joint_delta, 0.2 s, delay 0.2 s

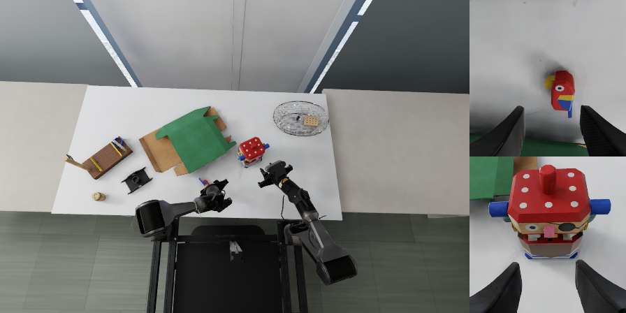R joints 19 62 -28 46 18 -52, 268 -164 173, 64 41 -65, 52 -85 -2, 45. L joints -70 96 -48 34 52 49, 191 92 68, 40 20 -89, -59 80 -9, 48. Camera 0 0 1108, 32 -2 -95, 3 -100 3

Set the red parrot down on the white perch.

R500500500500500500499 L502529511533496502499
